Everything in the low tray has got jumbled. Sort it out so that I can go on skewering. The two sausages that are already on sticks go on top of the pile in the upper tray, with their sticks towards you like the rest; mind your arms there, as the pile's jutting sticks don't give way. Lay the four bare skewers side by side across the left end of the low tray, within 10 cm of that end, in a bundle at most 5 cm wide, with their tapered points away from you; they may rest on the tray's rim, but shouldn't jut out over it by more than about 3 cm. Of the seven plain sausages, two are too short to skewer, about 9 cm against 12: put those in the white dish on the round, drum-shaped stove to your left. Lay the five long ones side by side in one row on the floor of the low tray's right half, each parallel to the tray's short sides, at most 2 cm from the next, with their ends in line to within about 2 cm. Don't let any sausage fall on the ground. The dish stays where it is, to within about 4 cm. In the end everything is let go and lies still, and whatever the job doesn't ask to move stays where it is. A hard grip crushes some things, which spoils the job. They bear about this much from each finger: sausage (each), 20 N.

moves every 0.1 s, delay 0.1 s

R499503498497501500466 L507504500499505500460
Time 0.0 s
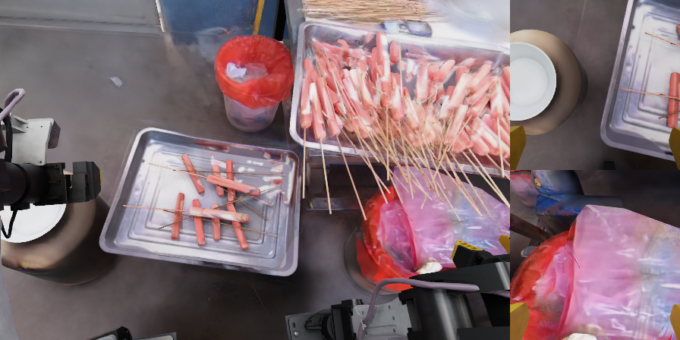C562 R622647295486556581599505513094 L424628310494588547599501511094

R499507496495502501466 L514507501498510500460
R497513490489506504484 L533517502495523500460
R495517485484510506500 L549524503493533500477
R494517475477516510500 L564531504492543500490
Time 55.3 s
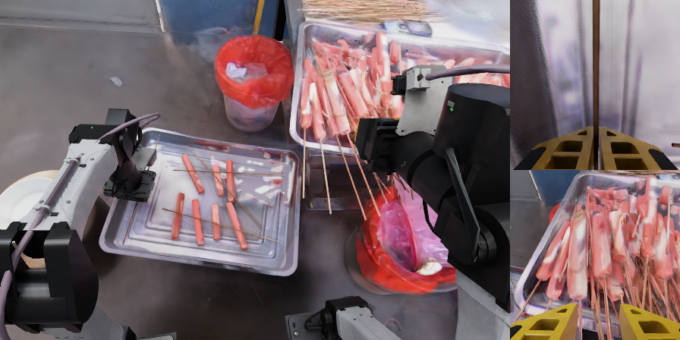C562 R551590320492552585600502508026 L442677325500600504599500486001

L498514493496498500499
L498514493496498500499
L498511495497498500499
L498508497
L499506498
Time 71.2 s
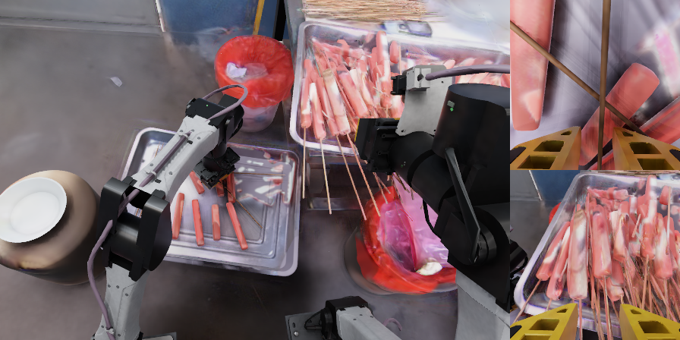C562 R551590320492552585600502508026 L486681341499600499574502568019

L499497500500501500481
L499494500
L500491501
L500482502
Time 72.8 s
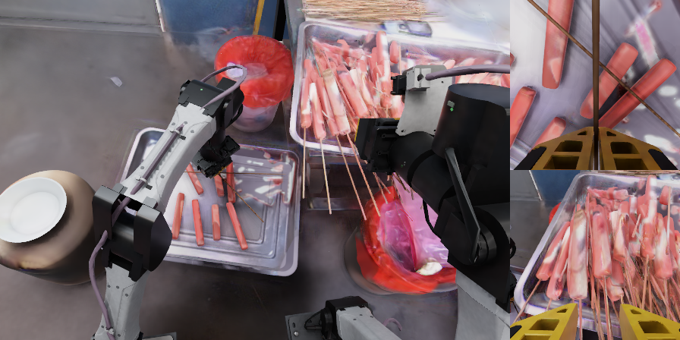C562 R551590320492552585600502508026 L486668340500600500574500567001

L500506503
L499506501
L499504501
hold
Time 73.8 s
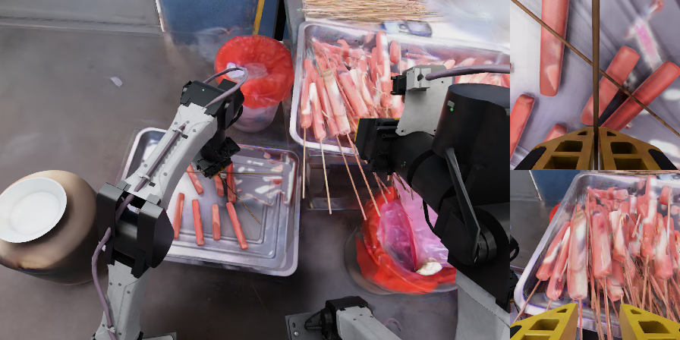C562 R551590320492552585600502508026 L485671340498600498578503562001

L438495495495537495500
L434489494496545493500
L437490493496549492500
L441494490495550493500
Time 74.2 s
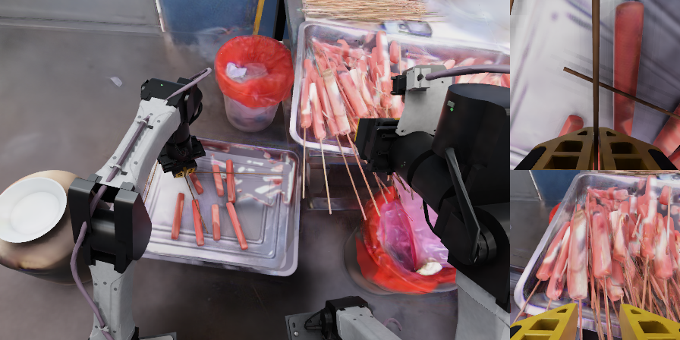C562 R551590320492552585600502508026 L464673340498600490594505535001

L455501490496542494500
L467507490497534496500
L482511492499523497500
L492512495501514498500
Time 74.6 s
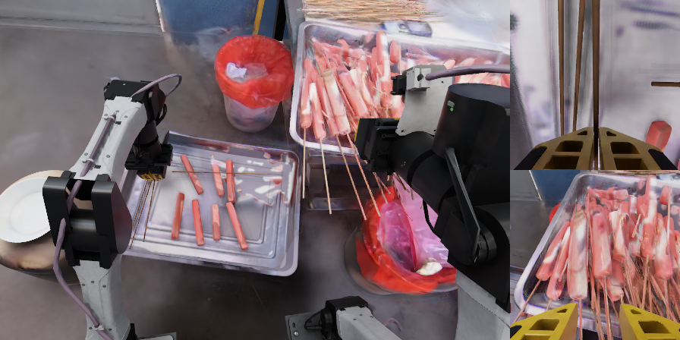C562 R551590320492552585600502508026 L449677338498599483600501498001

L497509497502508498500
L500509497501504498500
L502507497501502497500
L503506497500501497500
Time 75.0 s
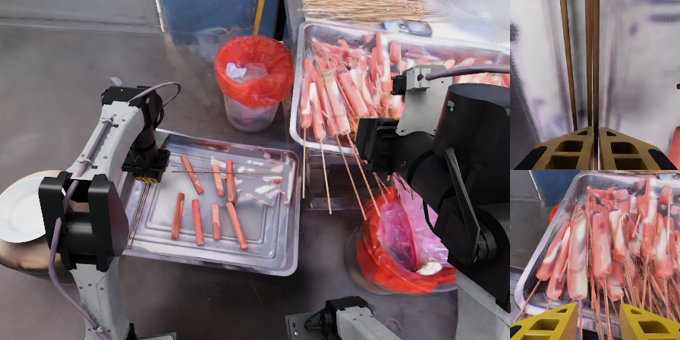C562 R551590320492552585600502508026 L447679337496599485599502490001

L503505497500501497500
L503504497500501497500
L503504497500501497500
L503504497500501497500
L503504497500501497500
L503504497500501497500
L503504497500501497515
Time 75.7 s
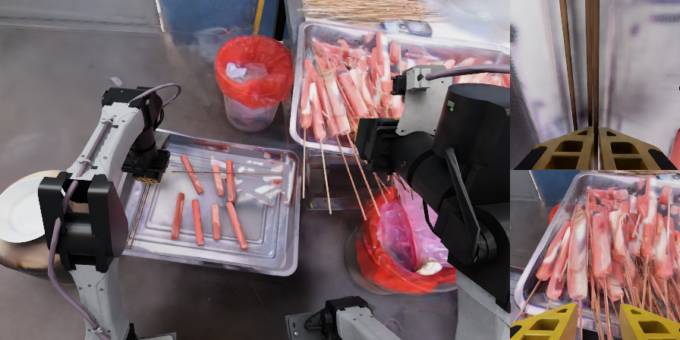C562 R551590320492552585600502508026 L447680337496599486599503489001

L503503497500501497515
L503498497499500497510
L503492497499500497500
L504483499
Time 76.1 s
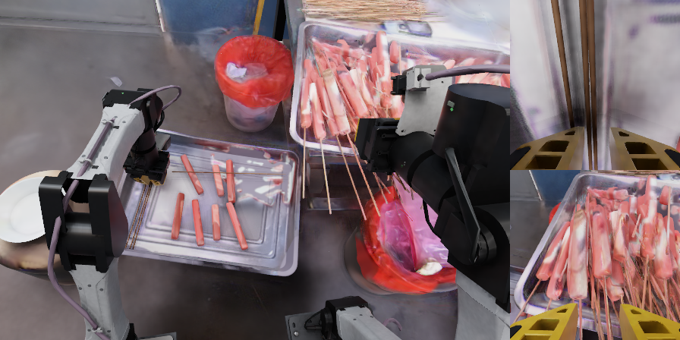C562 R551590320492552585600502508026 L447681337496599485599502488015

L504474502502500498500
L514470507506508497500
L523471509507516497500
L542476510509531496505
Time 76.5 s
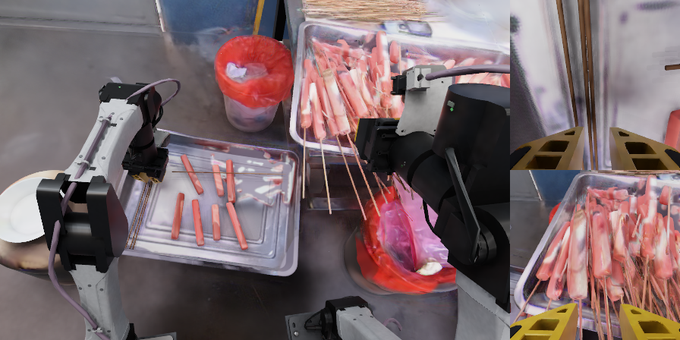C562 R551590320492552585600502508026 L448676337497599485599501484015

L557480512512542494505
L567484511513552492500
L569483512514556489500
L570482511513559487500
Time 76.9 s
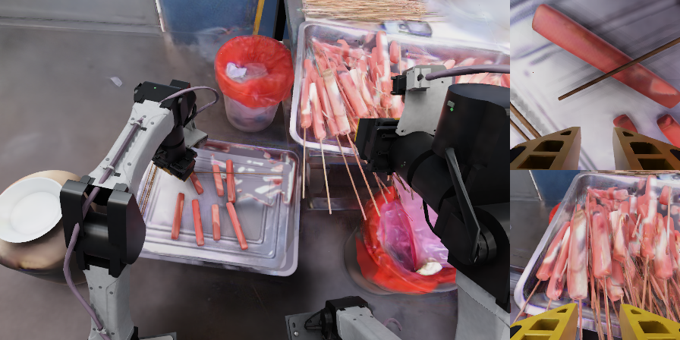C562 R551590320492552585600502508026 L466674340497600495583499444020

L571482511512560485500
L568483512509557484500
L565490510505554485500
L550500506501542488500
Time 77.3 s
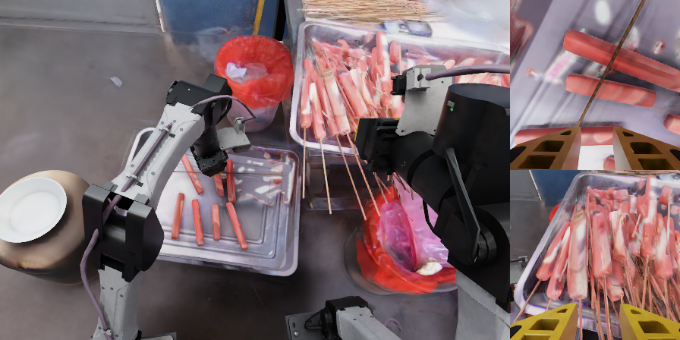C562 R551590320492552585600502508026 L487669344510599506537501407020

L538503502500532490500
L523499500500519493500
L515495500500511494500
L511495499500506496500
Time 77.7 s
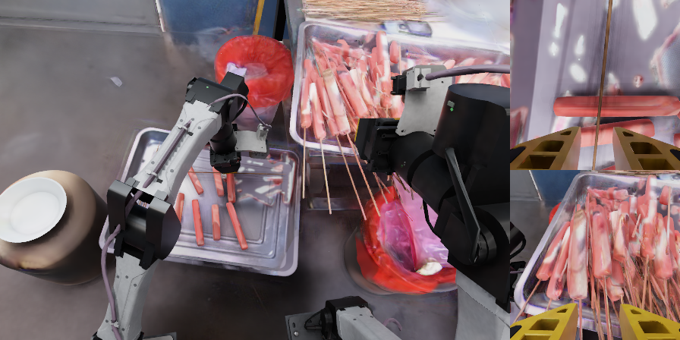C562 R551590320492552585600502508026 L496670345518598502507500400020

L509497499500503496500
L508499498499502497500
L508500496498501497500
L507500498
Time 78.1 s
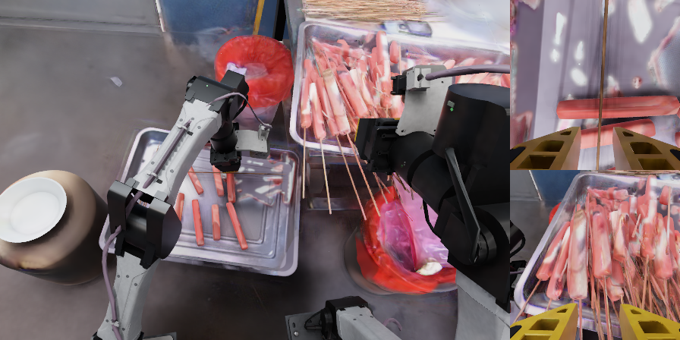C562 R551590320492552585600502508026 L496669346520598501503501400020

L505500499
L503499500
hold
hold
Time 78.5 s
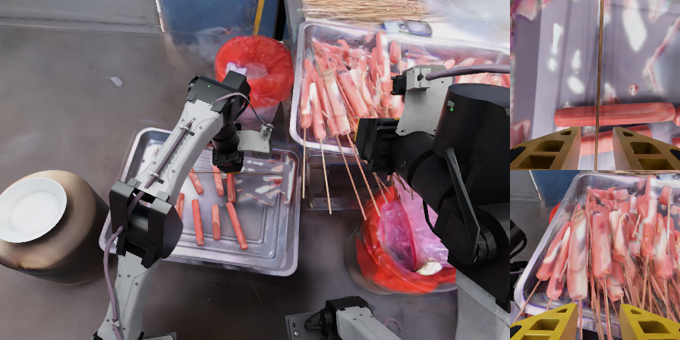C562 R551590320492552585600502508026 L498669345522598500502500400020

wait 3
L500505499
L501509499500501501500
L502519497499502501500
L503525496
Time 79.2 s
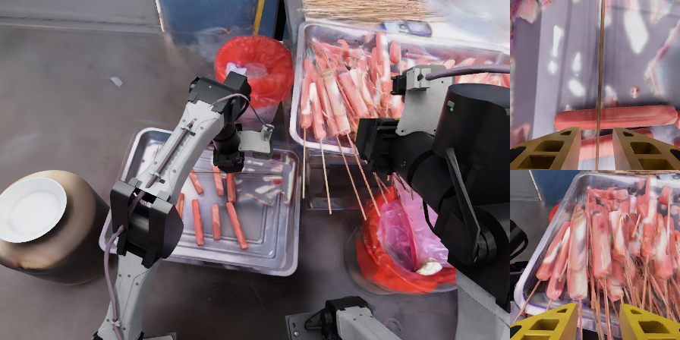C562 R551590320492552585600502508026 L499671346522598501502500400020

L503527494499502501500
L503522494
L501513495
L500506496
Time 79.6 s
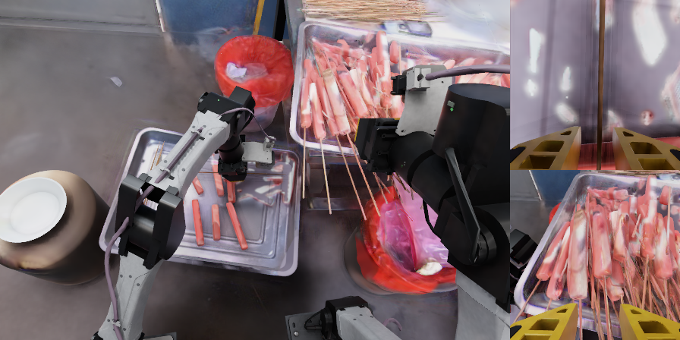C562 R551590320492552585600502508026 L501682345521598498500498400020

L499500497
L499496498
L498494498
L498493498
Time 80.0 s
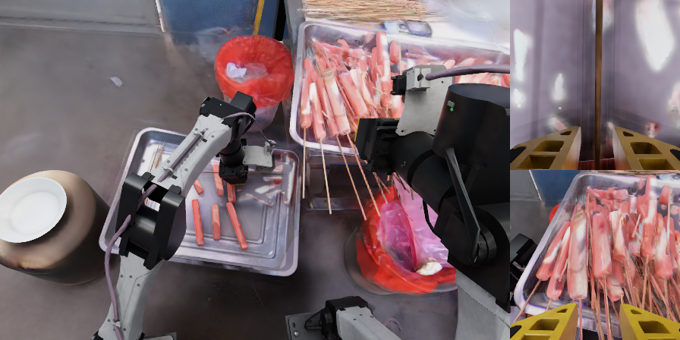C562 R551590320492552585600502508026 L501685345521598498500498400020

L498493498
L498493498
L498493498
L498492498
L498493499502500500480
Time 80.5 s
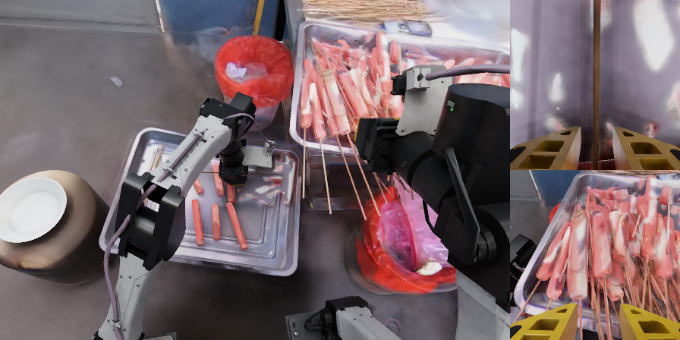C562 R551590320492552585600502508026 L501685344521598498500498400020

L499493500502500500480
L500492501
L500491501
L500485501
